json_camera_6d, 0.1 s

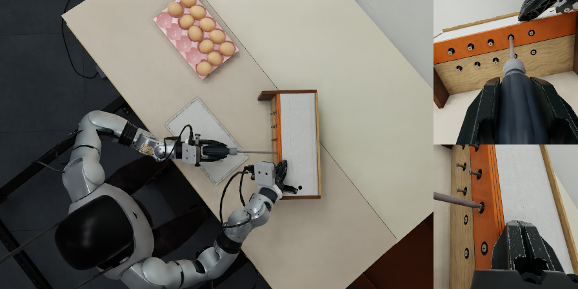R 182 52 1090, 47 -72 52, 81 11 -58, 0. L 18 18 1119, 100 2 0, -2 99 17, 26. Camera 1221, 0 -4 -100
{"right": {"position": [0.182, 0.052, 1.090], "rotation": [-0.359, -0.690, -0.629, 0.808, 0.109, -0.579], "gripper": 0.000}, "left": {"position": [0.018, 0.018, 1.119], "rotation": [-0.007, 0.168, -0.986, -0.021, 0.986, 0.168], "gripper": 0.026}}

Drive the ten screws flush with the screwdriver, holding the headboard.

{"right": {"position": [0.178, 0.056, 1.106], "rotation": [-0.322, -0.712, -0.624, 0.834, 0.098, -0.543], "gripper": 0.000}, "left": {"position": [0.020, 0.019, 1.120], "rotation": [-0.016, 0.530, -0.848, -0.007, 0.848, 0.530], "gripper": 0.000}}
